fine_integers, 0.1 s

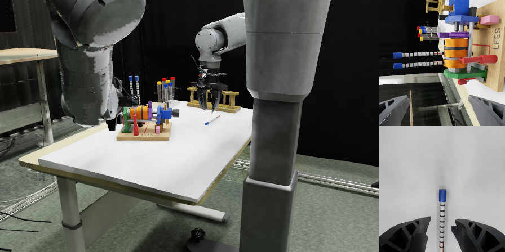R 294 -356 59, 0 2 -100, 100 -7 0, 28. L 433 7 153, 39 -88 -26, -12 23 -97, 59. Camera -139 736 389, 41 -85 -32, -90 -43 0
29418,-35562,5943,-22842,-21391,-167,2782,43341,669,15296,-4983,22656,-17413,5896

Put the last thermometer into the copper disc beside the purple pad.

29375,-35469,5575,-22849,-21395,-167,2207,43332,667,15286,-4979,22661,-17414,6031
